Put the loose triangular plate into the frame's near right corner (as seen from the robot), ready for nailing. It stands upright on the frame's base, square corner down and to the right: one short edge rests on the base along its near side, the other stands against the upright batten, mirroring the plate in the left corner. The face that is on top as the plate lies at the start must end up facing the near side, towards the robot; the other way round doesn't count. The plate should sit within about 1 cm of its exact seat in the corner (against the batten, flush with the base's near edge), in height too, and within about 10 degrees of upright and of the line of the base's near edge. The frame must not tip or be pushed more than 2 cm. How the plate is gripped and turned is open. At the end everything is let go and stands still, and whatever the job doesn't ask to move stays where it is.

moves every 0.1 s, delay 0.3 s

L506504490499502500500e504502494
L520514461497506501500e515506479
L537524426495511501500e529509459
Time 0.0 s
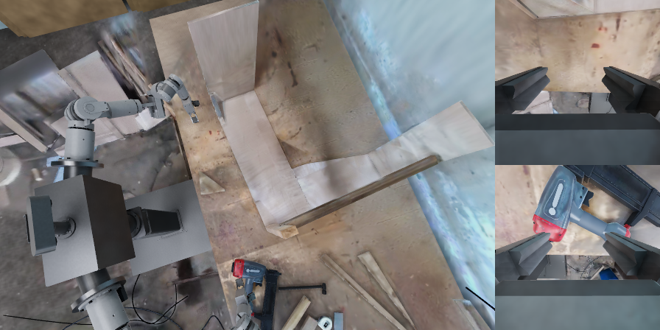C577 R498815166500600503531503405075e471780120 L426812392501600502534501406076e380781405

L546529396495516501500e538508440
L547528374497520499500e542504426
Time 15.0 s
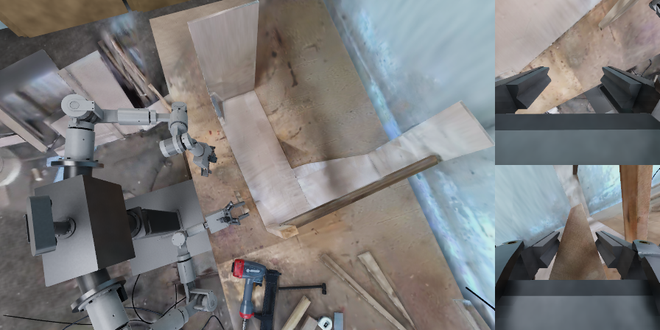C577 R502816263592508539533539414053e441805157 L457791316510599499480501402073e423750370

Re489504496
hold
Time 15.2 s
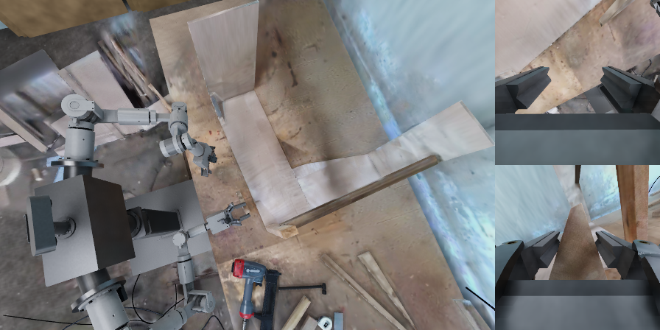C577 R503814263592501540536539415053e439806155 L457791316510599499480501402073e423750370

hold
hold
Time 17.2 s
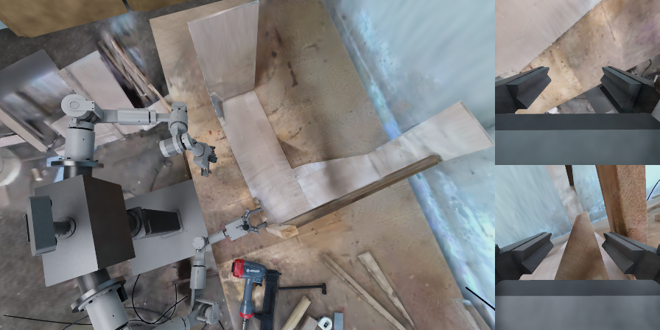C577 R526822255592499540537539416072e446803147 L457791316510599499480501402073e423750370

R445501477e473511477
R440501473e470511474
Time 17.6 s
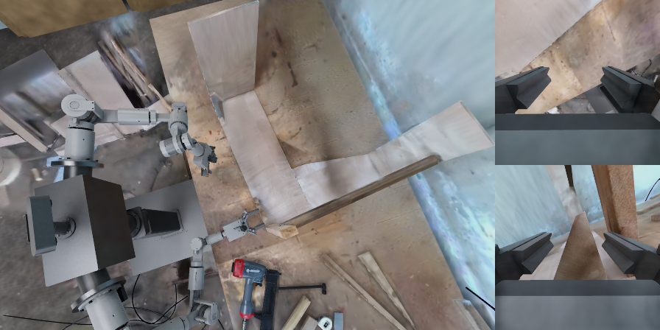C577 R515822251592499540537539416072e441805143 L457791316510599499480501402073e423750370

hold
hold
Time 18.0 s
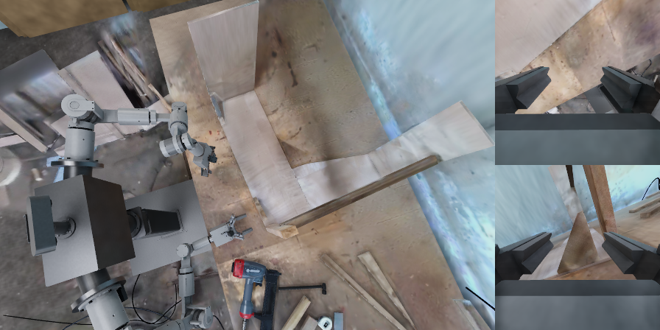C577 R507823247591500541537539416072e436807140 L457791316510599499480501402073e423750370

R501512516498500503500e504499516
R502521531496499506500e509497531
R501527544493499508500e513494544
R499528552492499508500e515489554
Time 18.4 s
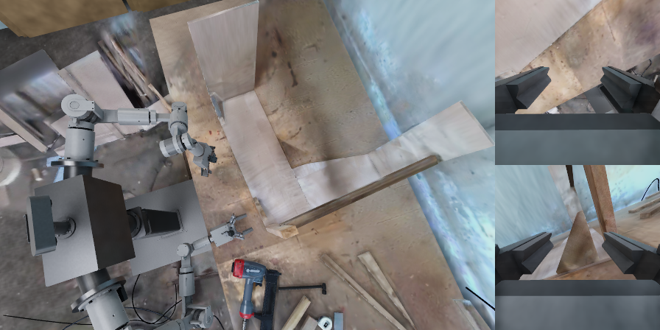C577 R508825250592502540536539415072e438807143 L457791316510599499480501402073e423750370

R497525556491498508500e515484559
R497521556491498508500e513480560
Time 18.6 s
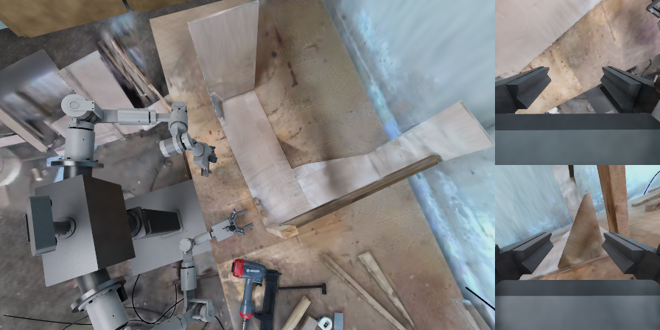C577 R508831259591510540534536413072e440805152 L457791316510599499480501402073e423750370

R496514551491499507500e510477557
R496506545491499506500e508475553
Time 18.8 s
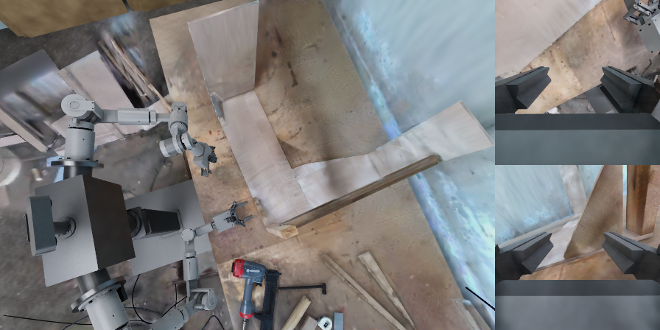C577 R507837270590518540534532411072e443802164 L457791316510599499480501402073e423750370

R496502536493500505500e505477543
R498499526495500503500e502481532
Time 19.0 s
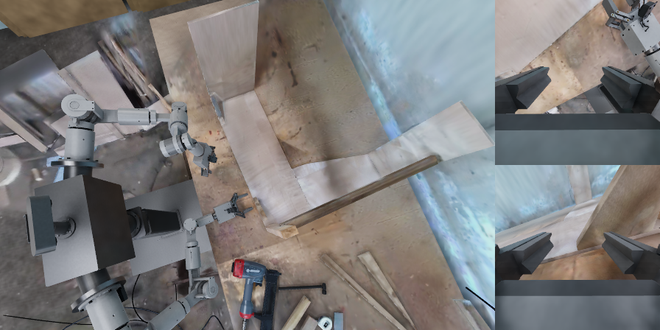C577 R507841281588526539533527409072e446797176 L457791316510599499480501402073e423750370

R498498516497500501500e501489519
R499498506e500496507
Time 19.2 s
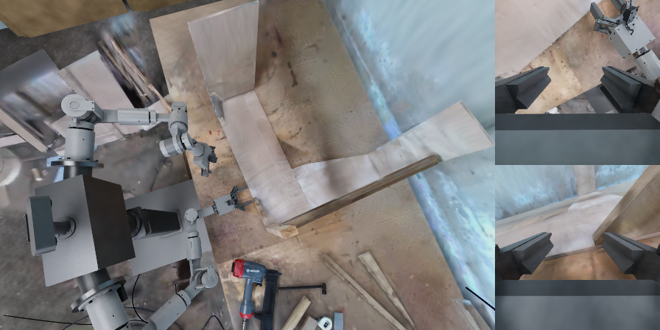C577 R506842289587532538531523408072e447793185 L457791316510599499480501402073e423750370

hold
hold
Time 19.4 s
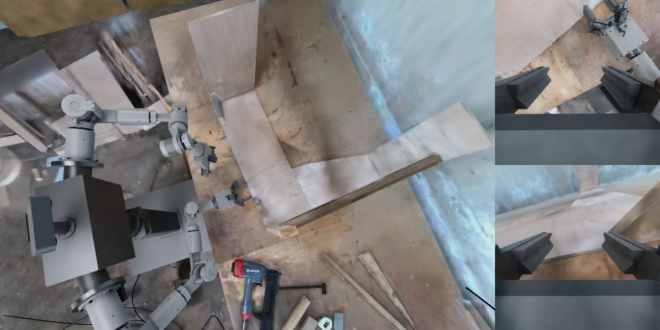C577 R506841293587533537531520407072e447790190 L457791316510599499480501402073e423750370

hold
hold
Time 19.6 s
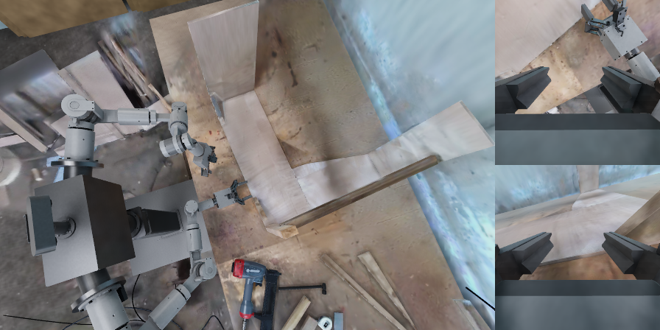C577 R506841293587533537532520407072e447789191 L457791316510599499480501402073e423750370

R503503502
R507506504
R509506503
R509505503e488509496
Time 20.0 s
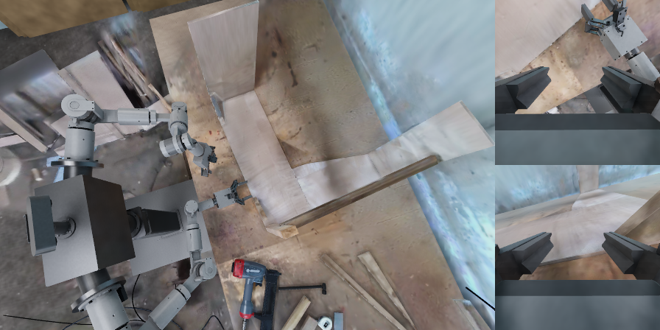C577 R507842293587533537531520407072e447789192 L457791316510599499480501402073e423750370

R508504499e487512491
R507504494
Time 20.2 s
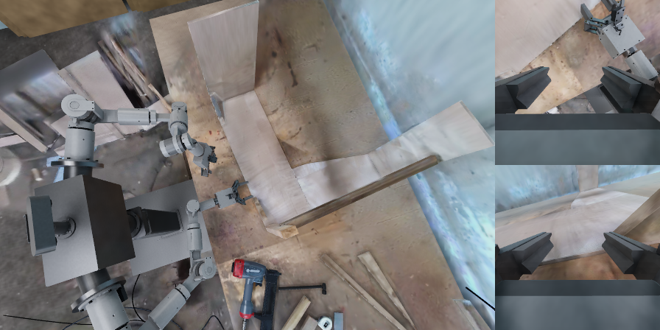C577 R509844293587534536531520407072e445790192 L457791316510599499480501402073e423750370

R505502493
R505501490e495511485
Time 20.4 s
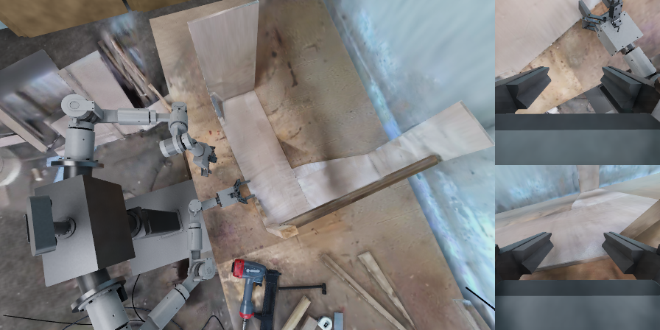C577 R510844294587533537532520407072e444791191 L457791316510599499480501402073e423750370

R505499490e491513483
R505501488
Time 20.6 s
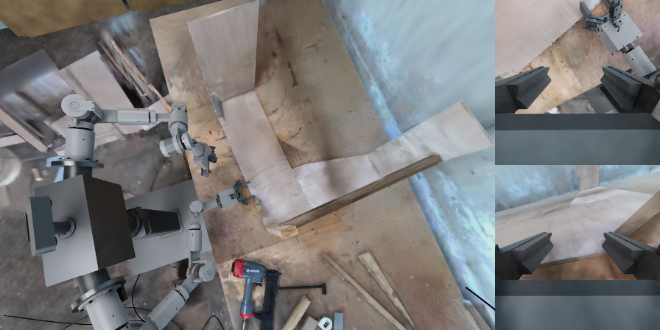C577 R512844293587533537532520407072e443793189 L457791316510599499480501402073e423750370

R505501489
R505501489
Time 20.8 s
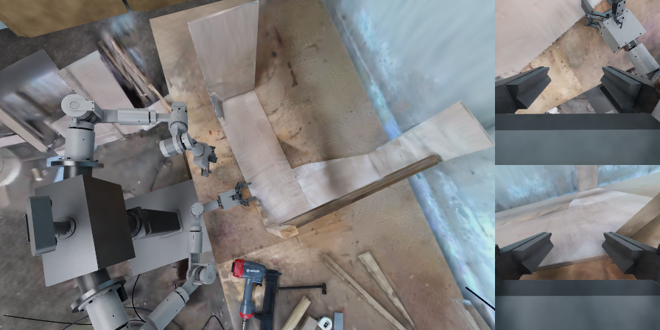C577 R512844290587534537532520407072e442794186 L457791316510599499480501402073e423750370

R504500491e494509487
R504500492e491509488
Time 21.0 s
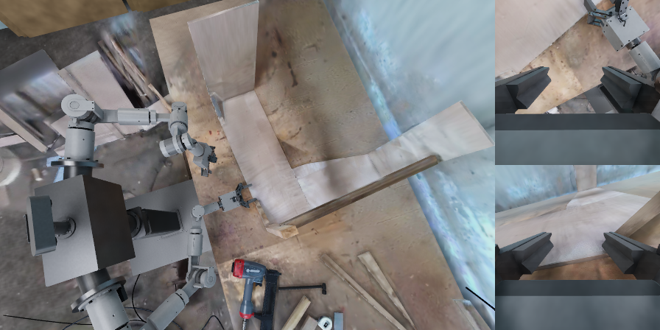C577 R513844288587533537532520407072e443796184 L457791316510599499480501402073e423750370

R503501493
R503501493
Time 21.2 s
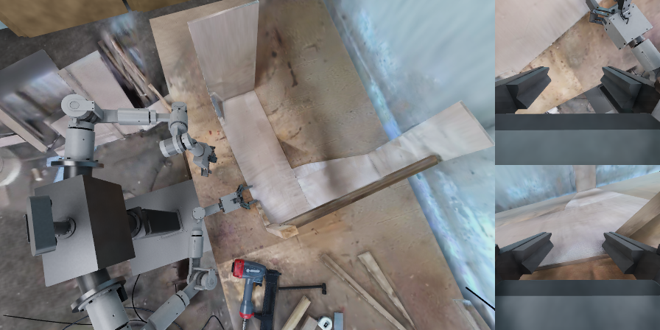C577 R515844286587534537532520407072e442797181 L457791316510599499480501402073e423750370

R502500496
hold
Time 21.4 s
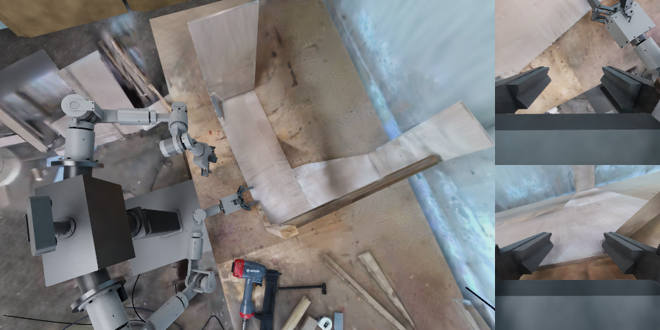C577 R515845285587534537532520407072e441798179 L457791316510599499480501402073e423750370

R498497503
R497495507
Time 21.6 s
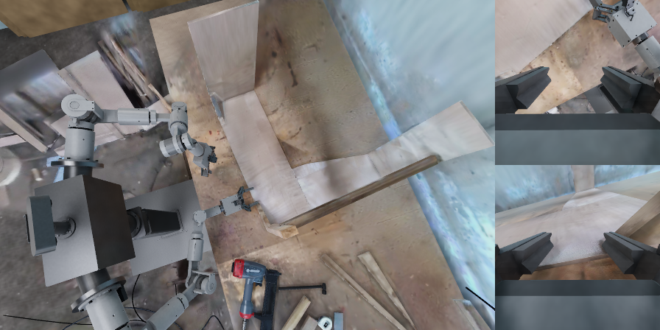C577 R515844285587534537532521407072e441798179 L457791316510599499480501402073e423750370

R495493506
R493491504
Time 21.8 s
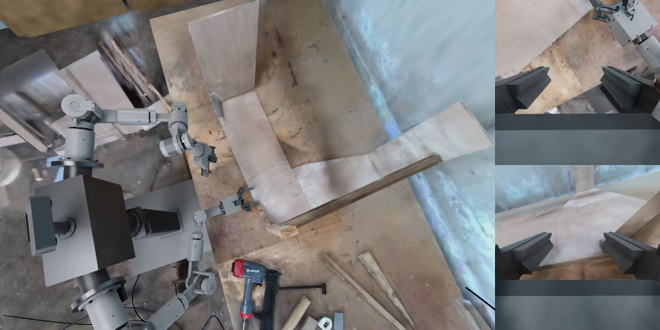C577 R515844284587534537532520407072e441798179 L457791316510599499480501402073e423750370

R493492500
R493492498
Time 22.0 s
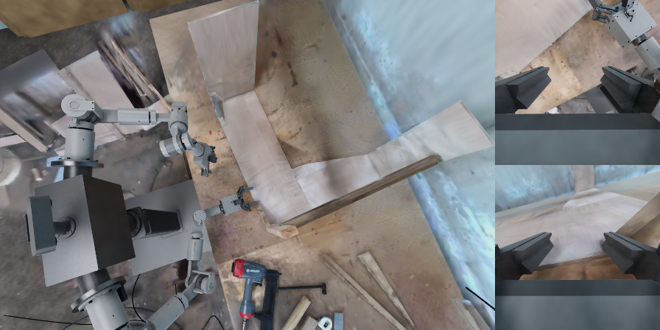C577 R514843285587534536531520407072e441798180 L457791316510599499480501402073e423750370

R493492497e495505494
R492492496e494505494
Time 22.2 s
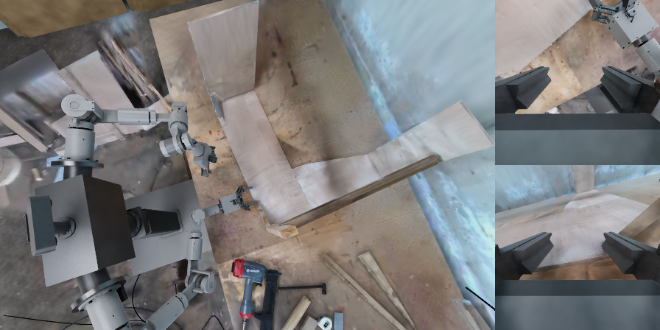C577 R513841286587533537532520407073e440798180 L457791316510599499480501402073e423750370

R492492496
R493493496
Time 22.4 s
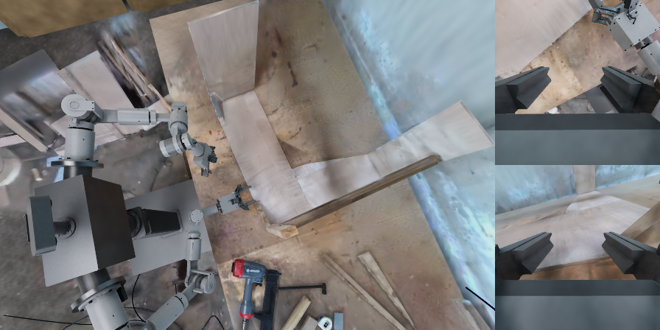C577 R511839286587534537532520407073e440799179 L457791316510599499480501402073e423750370

R493493497
R493492497
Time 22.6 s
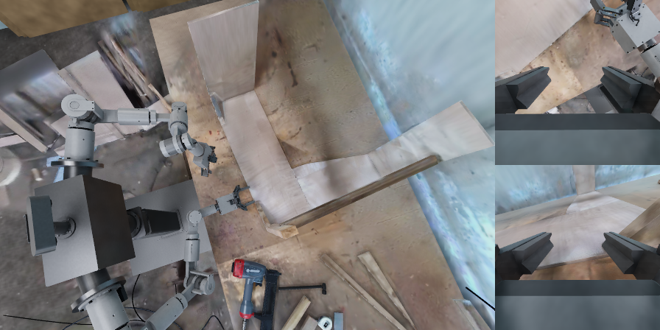C577 R509837285587534537532520407073e439800178 L457791316510599499480501402073e423750370

R492492496
R492493496
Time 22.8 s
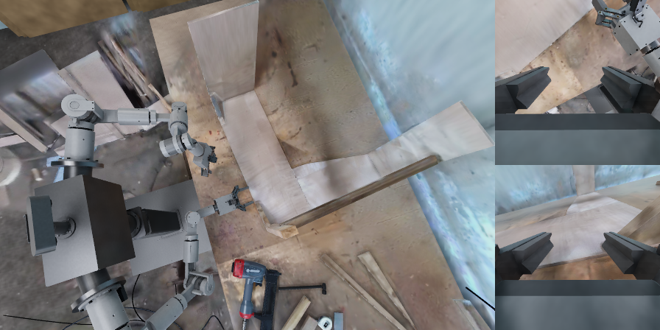C577 R507836284587534537532520407073e438800177 L457791316510599499480501402073e423750370

R493493497
R493492497
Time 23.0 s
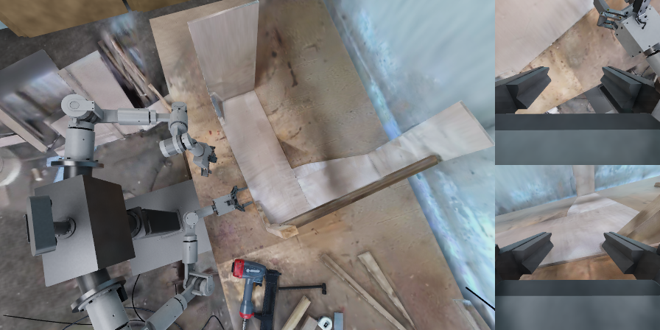C577 R506834284587534537532520407073e438800177 L457791316510599499480501402073e423750370

R496495498
R499499499
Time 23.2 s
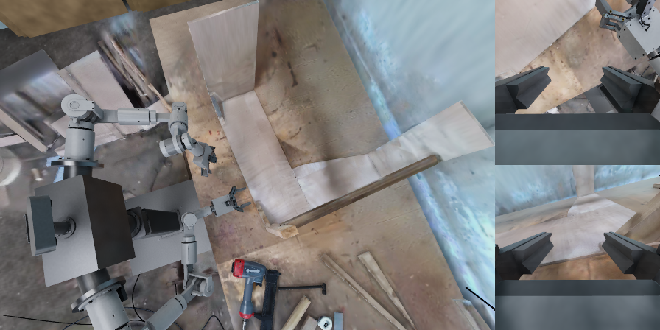C577 R504832283587534537532520407073e438801176 L457791316510599499480501402073e423750370

hold
hold
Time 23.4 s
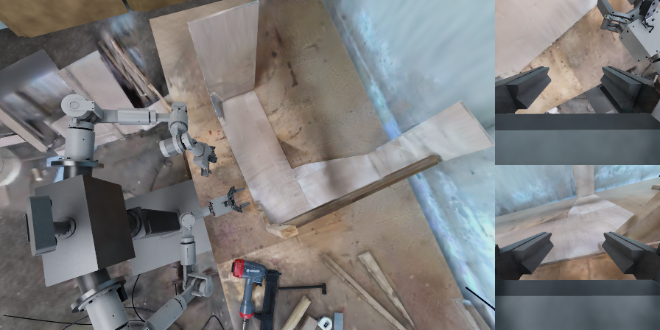C577 R503831283587534537532520407073e437801176 L457791316510599499480501402073e423750370

hold
hold
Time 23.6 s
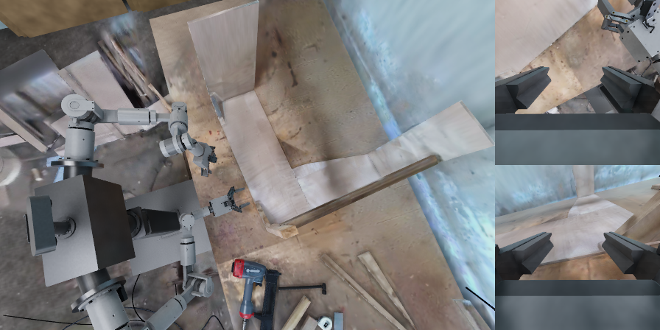C577 R503831282587534537532520407073e437801176 L457791316510599499480501402073e423750370

hold
hold
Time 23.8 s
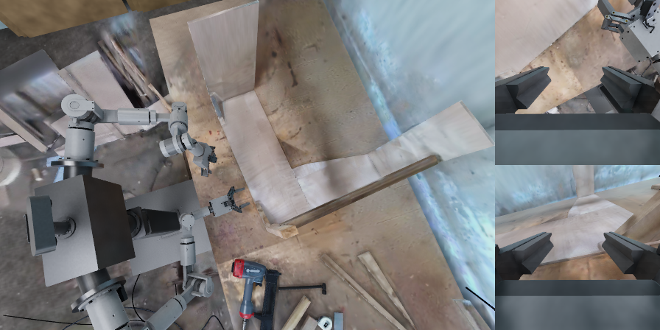C577 R503831282587534537532520407073e437801176 L457791316510599499480501402073e423750370

hold
hold
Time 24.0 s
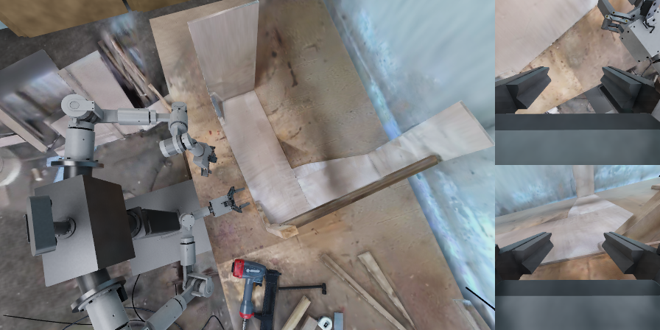C577 R503831282587534537532520407073e437801176 L457791316510599499480501402073e423750370

hold
hold
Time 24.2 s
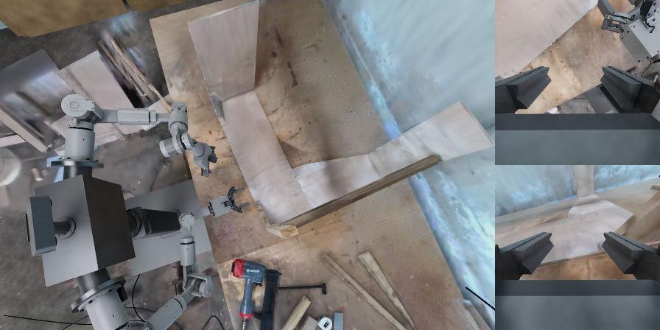C577 R503831282587534537532520407073e437801176 L457791316510599499480501402073e423750370

hold
hold
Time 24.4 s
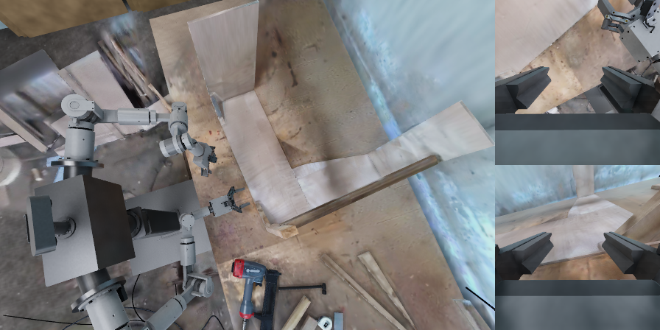C577 R503831282587534537532520407073e437801176 L457791316510599499480501402073e423750370

hold
hold
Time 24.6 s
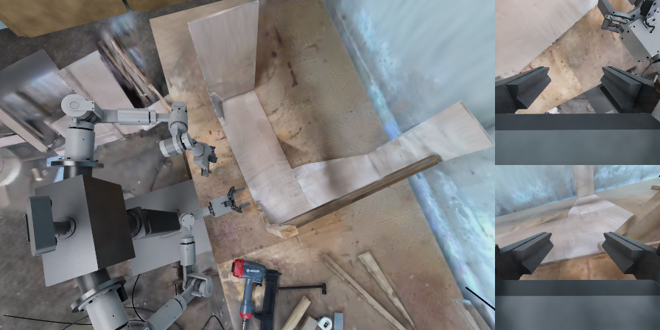C577 R503831282587534537532520407073e437801176 L457791316510599499480501402073e423750370

done
